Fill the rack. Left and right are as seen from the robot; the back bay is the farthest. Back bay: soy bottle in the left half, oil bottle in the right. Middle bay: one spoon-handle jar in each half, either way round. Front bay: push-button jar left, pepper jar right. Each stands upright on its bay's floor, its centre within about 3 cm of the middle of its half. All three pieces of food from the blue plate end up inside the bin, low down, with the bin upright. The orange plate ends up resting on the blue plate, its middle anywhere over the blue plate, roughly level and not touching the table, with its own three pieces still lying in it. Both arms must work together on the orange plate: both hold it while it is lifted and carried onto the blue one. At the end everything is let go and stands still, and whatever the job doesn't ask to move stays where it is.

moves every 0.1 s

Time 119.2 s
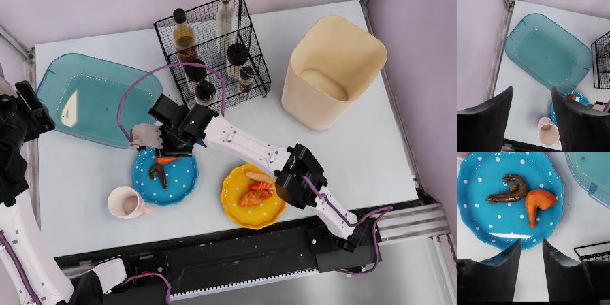C575 R455738311447585490482500598029 L395664314472558576594501534054

R485540496
R484551495
R488546497
R490535501
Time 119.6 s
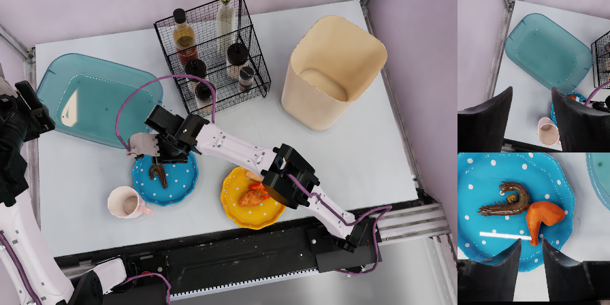C575 R451750309449585488479501598029 L395664314472558576594501534054

R493522504500503500500
R493515504501504501500
R498512502500503500500
R501511500499503498500
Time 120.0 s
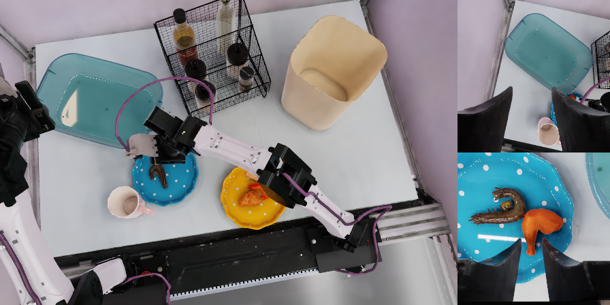C575 R449753310447584489480500598029 L395664314472558576594501534054

R504511499499503497500
R505510499499503497500
R505510499499503497500
R504510499499503497500
R504510499499503497500
R504510499499503497500
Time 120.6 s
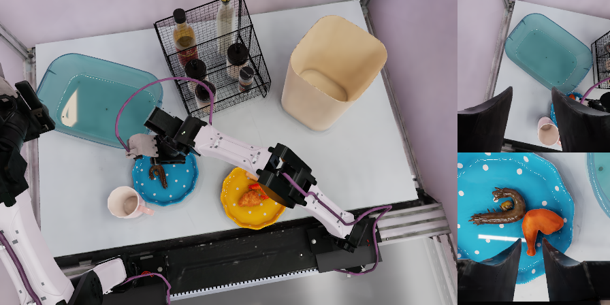C575 R449753310447584489480500598029 L395664314472558576594501534054

R504509499499502497500
R503508500499502497500
R502505501
R501502501
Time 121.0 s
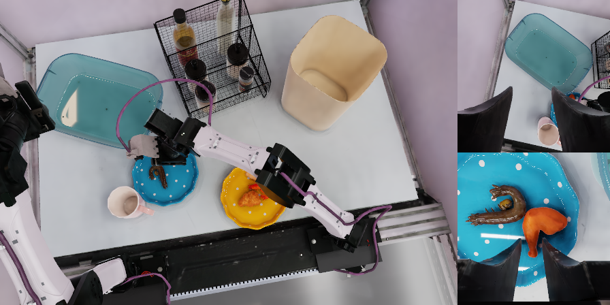C575 R450755309448585489482501598029 L395664314472558576594501534054

hold
hold
R501500500500500500472
R501500500500500500472
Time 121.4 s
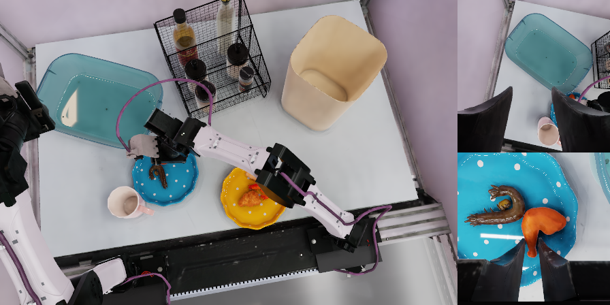C575 R450755310448585490482501598017 L395664314472558576594501534054

R501500499500500500482
R501500500500500500485
R501500499500500500485
R501500499500500500485
R503485500500502499490
R506470500500504498490
R510460502500510497490
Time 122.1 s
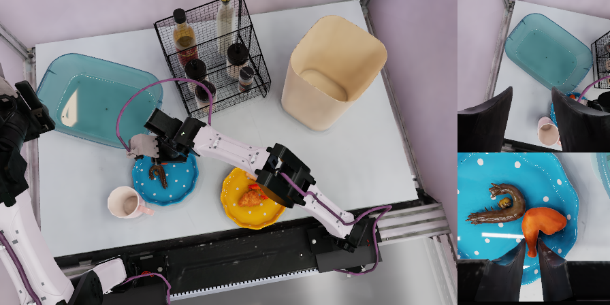C575 R451755310449586490483502599016 L395664314472558576594501534054

R512451505501516497490
R521440511502523498490
R530429516503529499490
R542413522505532502490
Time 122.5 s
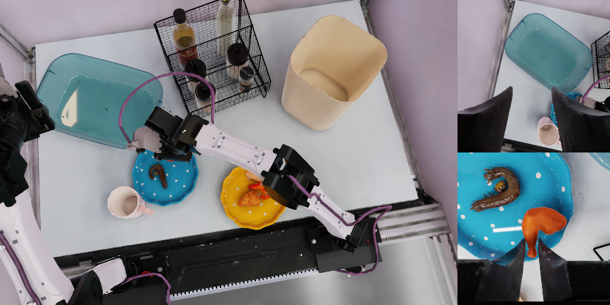C575 R458747310457590499504503600016 L395664314472558576594501534054

R554407526506533502490
R566412530506533502490
R570420533506532501490
R573426532505531501490
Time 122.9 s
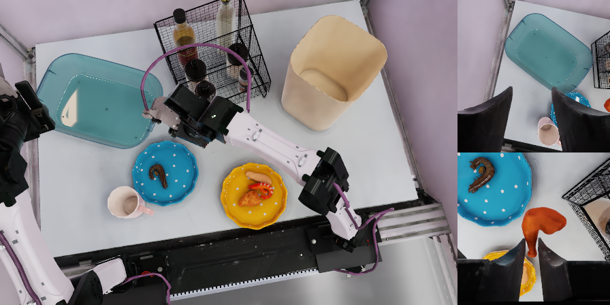C575 R474723319457589517533498594016 L395664314472558576594501534054

R571427529505529501490
R573430527505528501490
R575429526506528501490
R577429526507528502490
